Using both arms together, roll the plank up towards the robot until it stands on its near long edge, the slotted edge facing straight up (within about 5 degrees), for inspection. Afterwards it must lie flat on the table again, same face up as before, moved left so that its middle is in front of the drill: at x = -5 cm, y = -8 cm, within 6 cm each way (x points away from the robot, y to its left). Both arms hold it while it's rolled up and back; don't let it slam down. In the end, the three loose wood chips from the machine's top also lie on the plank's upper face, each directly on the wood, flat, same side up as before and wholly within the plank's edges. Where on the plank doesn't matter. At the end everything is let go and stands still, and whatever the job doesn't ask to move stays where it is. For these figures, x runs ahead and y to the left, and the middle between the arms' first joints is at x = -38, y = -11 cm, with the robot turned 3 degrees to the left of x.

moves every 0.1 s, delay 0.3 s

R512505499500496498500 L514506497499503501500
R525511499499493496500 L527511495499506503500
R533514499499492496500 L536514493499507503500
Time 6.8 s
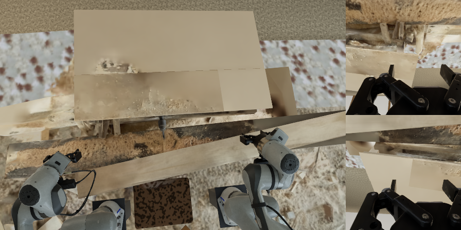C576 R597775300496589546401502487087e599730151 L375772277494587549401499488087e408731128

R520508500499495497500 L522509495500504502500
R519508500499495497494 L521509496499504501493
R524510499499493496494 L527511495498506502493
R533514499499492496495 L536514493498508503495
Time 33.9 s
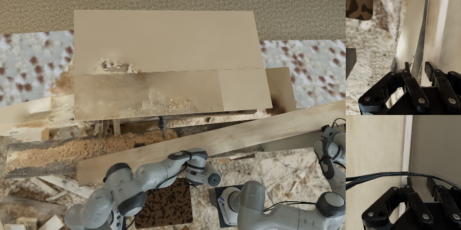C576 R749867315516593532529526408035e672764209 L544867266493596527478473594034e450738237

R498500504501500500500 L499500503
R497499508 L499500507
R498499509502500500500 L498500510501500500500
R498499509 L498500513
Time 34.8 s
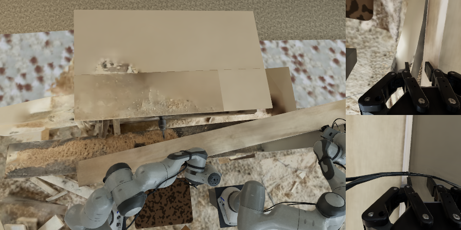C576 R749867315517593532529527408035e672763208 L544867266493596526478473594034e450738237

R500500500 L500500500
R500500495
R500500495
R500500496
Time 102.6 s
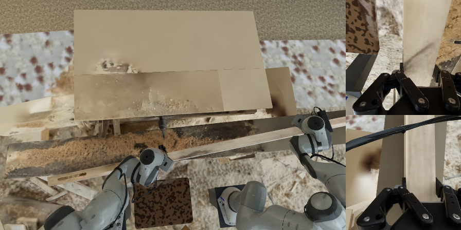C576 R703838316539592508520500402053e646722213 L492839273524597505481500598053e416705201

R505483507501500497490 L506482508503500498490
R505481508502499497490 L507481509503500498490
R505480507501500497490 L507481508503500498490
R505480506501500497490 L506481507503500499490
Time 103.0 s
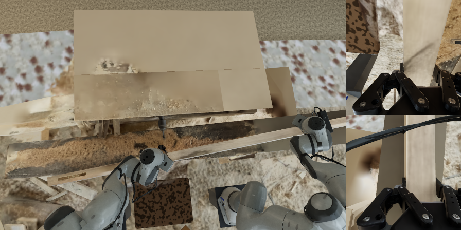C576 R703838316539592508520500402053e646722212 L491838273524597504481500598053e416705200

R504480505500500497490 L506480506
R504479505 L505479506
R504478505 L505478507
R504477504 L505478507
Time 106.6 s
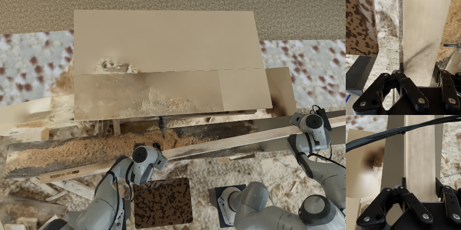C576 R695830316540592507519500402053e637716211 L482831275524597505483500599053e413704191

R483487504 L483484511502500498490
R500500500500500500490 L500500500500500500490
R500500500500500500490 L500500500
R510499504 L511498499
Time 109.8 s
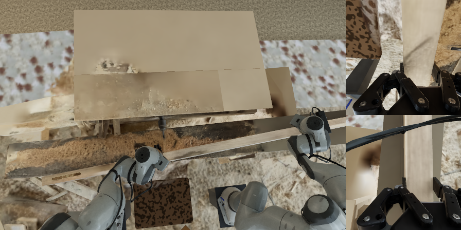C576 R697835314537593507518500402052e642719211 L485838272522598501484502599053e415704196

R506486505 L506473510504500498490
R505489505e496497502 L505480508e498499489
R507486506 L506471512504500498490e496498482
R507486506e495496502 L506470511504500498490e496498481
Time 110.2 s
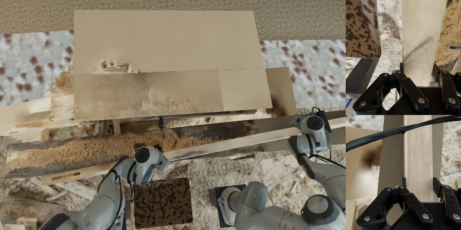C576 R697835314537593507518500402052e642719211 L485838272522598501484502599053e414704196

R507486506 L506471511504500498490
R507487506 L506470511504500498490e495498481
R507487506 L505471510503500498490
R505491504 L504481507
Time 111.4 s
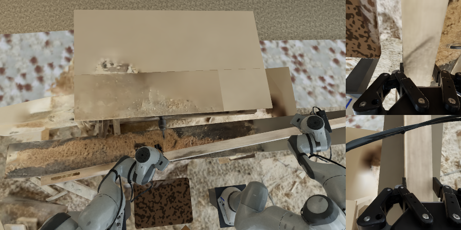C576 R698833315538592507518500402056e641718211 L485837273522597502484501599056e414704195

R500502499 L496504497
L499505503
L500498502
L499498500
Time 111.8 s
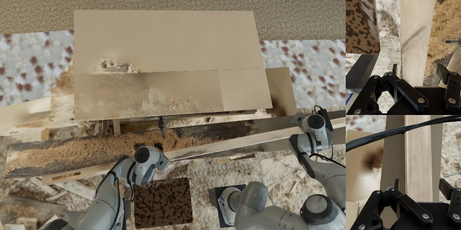C576 R699831316539592508518500402077e641718211 L486831274524597504484500599076e413704191

hold
hold
hold
hold
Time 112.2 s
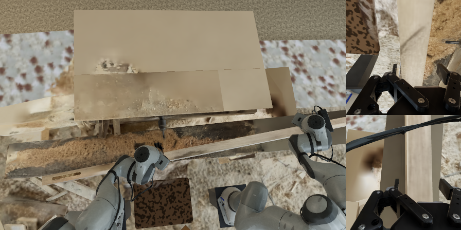C576 R699832316539592507518500402077e641718211 L486831275524597504484500599076e414704193

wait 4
R500500500500500500511 L501500500500500500511
R500500500500500500511 L501500500500500500511
R500500500500500500508 L500500500500500500508
hold
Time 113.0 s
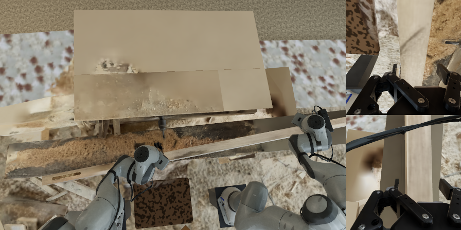C576 R699832316539592507518500402080e641718211 L486831275524597504484500599079e414704193

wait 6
R507506501 L508507500500499500500
R513512501 L514513501
R514514502 L516516501501498499500
R507509502 L508508502
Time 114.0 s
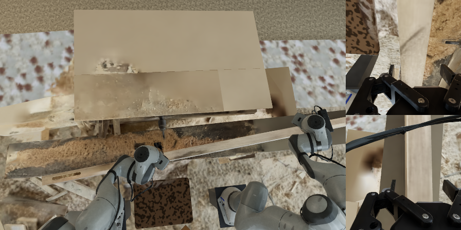C576 R700832316540592507518500402088e642719212 L487831274524597504484500599087e414704194

R506505502500500499480 L505505500500499500481
R505505502500500499480 L507505500500500500481
R507507501500500500483 L508507500500500500483
R506507502501499500493 L507506501500499500493
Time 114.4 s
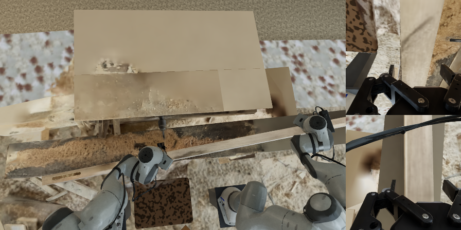C576 R704836316540591507518500402085e646722212 L491836275525597505482499598084e416705200

R505506502 L505505500
R504505502 L506504501
R505505502 L506506501
R504504502 L505504501500499499500
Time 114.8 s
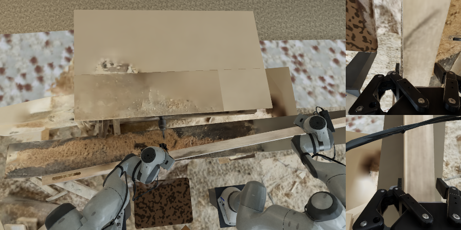C576 R706839316541591507519500402068e648723213 L494838275524597505481500598067e417705203

R501503501500500501460 L503502500500499499460
R500501500500500500460 L501500500500500500460
R500500500500500500460 L501499499500500500460
R499500501500500500460 L500499500500500500460
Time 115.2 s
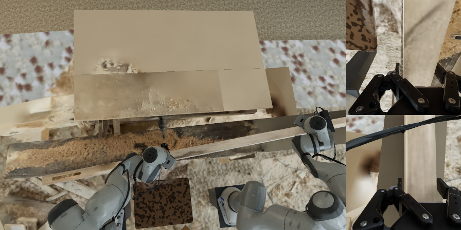C576 R708840317541591508519500402065e649725214 L496840275525597505480500598065e418706206

R499501500500500500460 L500499500500500500460
R499501500500500500460 L500499500500500500460
R499501500500500500460 L500499500500500500460
hold
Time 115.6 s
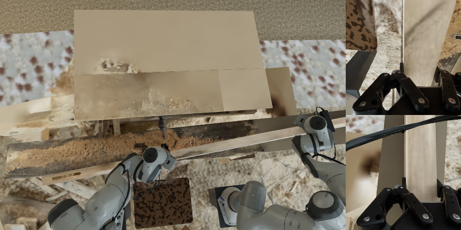C576 R708840317541591508519500402053e649725214 L496840275525597505481500598053e418706206

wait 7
R500498500 L501497501
R501496501 L502495503501500500490
R501494502 L503493504
R502493502501500499490 L503491505502500499490
R502491503 L504489505
R503490504 L505488506
R503488504 L505486507503500499490
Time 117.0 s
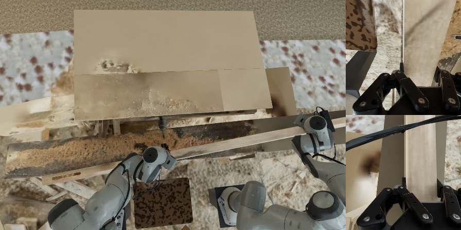C576 R708840317541591508519500402053e649725214 L496840275525597505481500598053e418706206

R503487504 L506484507503500499490
R503485504 L506482507503500499490
R504483504 L506480508503500499490
R504481505 L506479508503500499490
R504479505 L507478508503500498490
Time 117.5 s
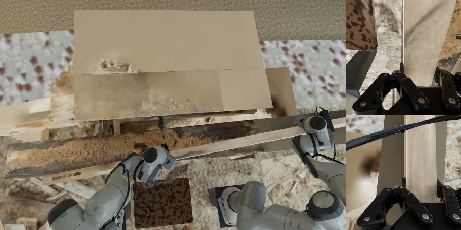C576 R708840317540591508519500402053e649725213 L495840275525597505481500598053e417706205

R505477505 L507478507503500498490
R505476505501500497490 L508478507503499498490
R502476504501500497490 L505481507503500498490
R499477504501500497490 L502483507503500498490
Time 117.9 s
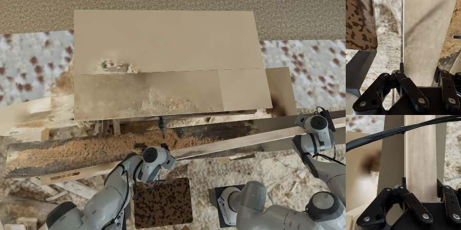C576 R707838316540592507519500402053e648724213 L495837275524597505481500598053e417705203

R494478503501500497490 L495483508503500498490
R490479503502500497490 L492482508503500498490
R485480501502500497490 L487483509503500498490
R483481500502501497490 L484485509503500498490
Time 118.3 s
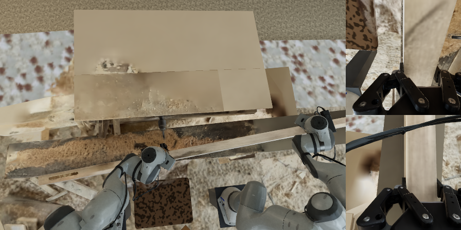C576 R705836316540591507518500402053e646722212 L493836275524597505481500598053e416705200

R478482500501501497490 L479487508502501498490
R474483501e476484497 L476486509502501498490
R471483500502501498490e474484496 L473485509503501498490
R471484499502501498490 L472485508503501498490
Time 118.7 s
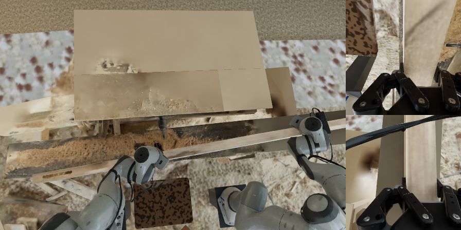C576 R696836313540591506517499401053e640717211 L483835275524597505482500598053e414704194

R481486501 L483486507503500498490
R481486503501500497490 L483486507
R478485504502500498490 L480485509503501498490
R480485504502500498490 L482485510503501498490
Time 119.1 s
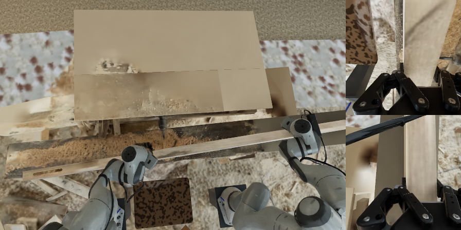C576 R682835309540591505515499401053e632713210 L469835275524597505484499599053e411703188

R477489502 L478486509
R477488501502500498490 L478486508502501498490
R481486503502500498490 L482486508
R477487503 L479486508503501499490
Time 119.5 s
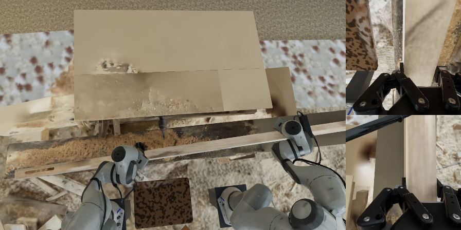C576 R673835307540591505514499401053e626710208 L458835276524597505485499599053e409703184

R477486501502500498490 L479486506503501499490
R480486502502500498490 L482486505
R476488500 L478487505
R476487499502501498490 L477486506502501499490
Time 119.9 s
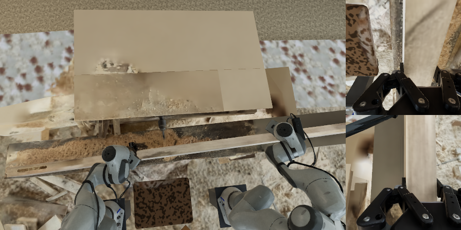C576 R662835304541591505513499401053e625710204 L447835275524597505486499599053e407704180

R479485500502501498490 L480486507
R476487499 L477487506
R476487498 L478487504503501499490
R479486499503500499490 L480488504503501498490
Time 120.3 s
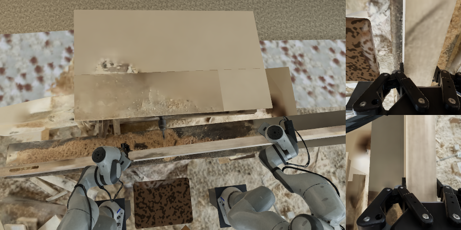C576 R650835300541591504512499401053e626711198 L435835274524597504487499599053e405704176

R475487498 L476488504
R475487498502501499490 L476487505502501499490
R478485499 L479487505
R475486499 L476487504502501500490
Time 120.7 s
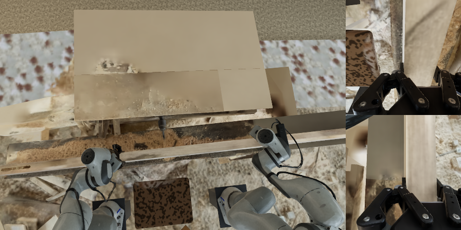C576 R640835296541591504510500401053e627712193 L425835273525597505488498599053e404705172

R475487498 L475488504
R477486499502501499490 L477488504
R474487499 L474488504502501499490
R474486499 L474488505
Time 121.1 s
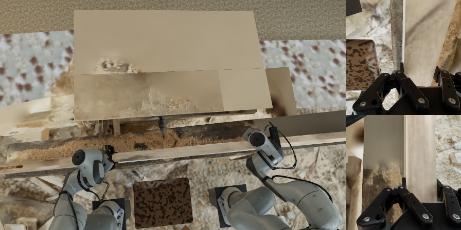C576 R630835291542591503509500400053e627713190 L414834271524597504490498599053e404705170

R477485500 L477488505502501499490
R473487499502501499490 L473488505502502500490
R473487499 L473487506
R475486501 L475488507
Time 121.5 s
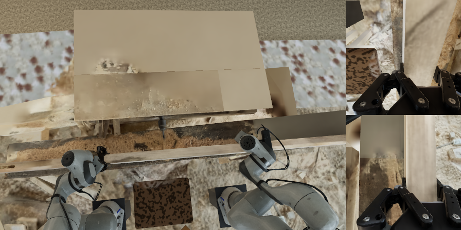C576 R618835287541591503508500400053e628714189 L402835269525597504491498600053e404706170

R500500500500500500490 L500500500500500500490
R500500500500500500490 L500500500500500500490
R504492506 L505487510
R509489510 L510481513
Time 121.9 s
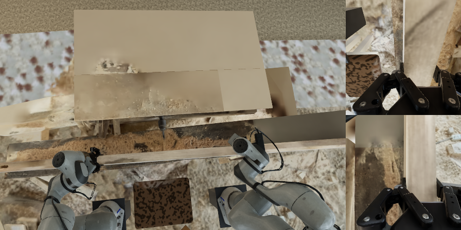C576 R613839283540592501508498400053e629714190 L396838266525597502492500600053e404705171

R514489512 L515481514
R516491512 L517486511
R514493511 L516489508
R516490514 L518484512
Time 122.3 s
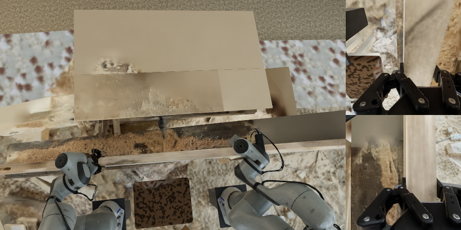C576 R614839283540592501507498400053e629714191 L398838266525597502492500600053e404705172

R516490514 L522484512
R519489514 L526483514
R523489515502499497490 L530481514
R525489516502500498490 L532482514
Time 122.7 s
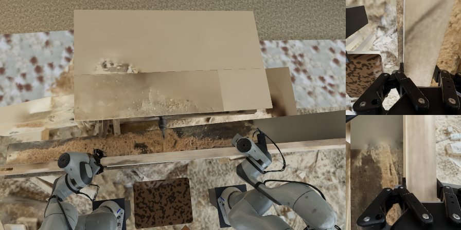C576 R616840284538592500507498400053e629714190 L400839266526597501491501600053e404705172

R522490515 L530483512
R520489514 L527484512
R519489514 L526484511e497503490
R516490512502499497490 L523484511e501503489
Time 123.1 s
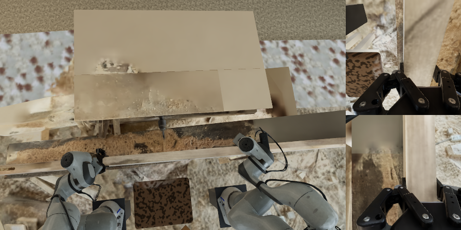C576 R619840284540592501506498400053e629714190 L403839266525597502492500600053e404705172

R514489511502499497490 L522481511e501503487
R512489511501499497490 L521482511
R502491509 L511484510e500502490
R502491509 L510482510
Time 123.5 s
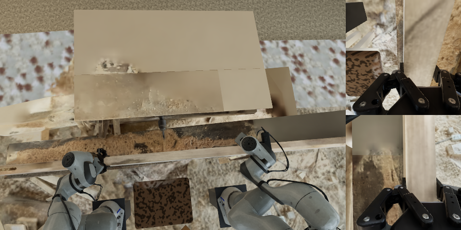C576 R624839286540592501507498400053e629714190 L407839267524597502492500600053e404705173

R501490510 L510481511e499503488
R501490510 L510481511
R501490510 L510481511e499503489
R501490510 L509482511
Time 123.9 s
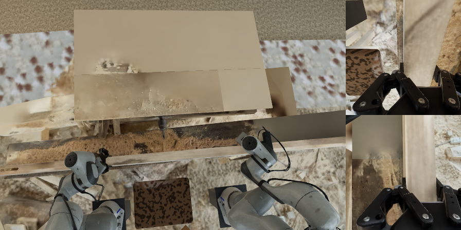C576 R624839285540591500507497400053e629714190 L407839267525597502492501600053e405705172

R499492508 L507486509
R498490509 L507483511e498502492
R498490509 L507481512e498502490
R498490509 L507481511
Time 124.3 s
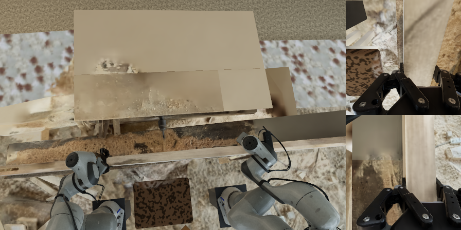C576 R625840286541591500507497400053e629714190 L408840266524597502491500600053e405705171

R498491508 L506485509
R498493508 L506488507
R498493508 L506488508
R498492508 L506487509
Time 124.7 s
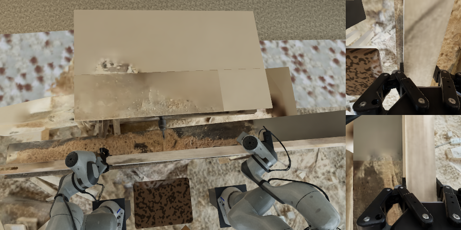C576 R625839286541591500507497400053e629714190 L408838267524597502492500600053e405705171

R498492508 L506487509
R498493508 L506487508
R498493507 L506488507
R498493507 L506488507
R498493507502499500535 L506488507502501499534
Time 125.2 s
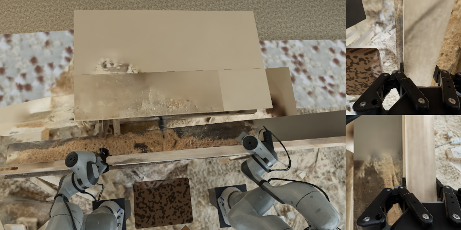C576 R625839286541591501507498400053e629714190 L408838267524597502492500600053e405705171

R498493507502499500535 L506488508502501499534
R498493507502499500535 L506488508502501499534
R500499500500500501527 L501498501500500500528
R500502498499500501518 L498504500499500500519
R500502498499501500509 L499502499499500500511
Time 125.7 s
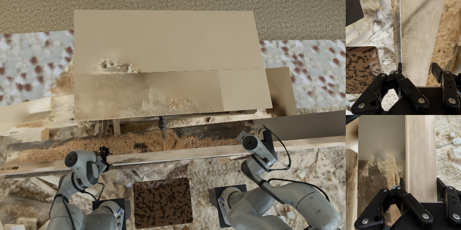C576 R624836288541591503508500400070e630715189 L410834269526597504492498600068e405706169

R500502499 L500500500
hold
hold
hold
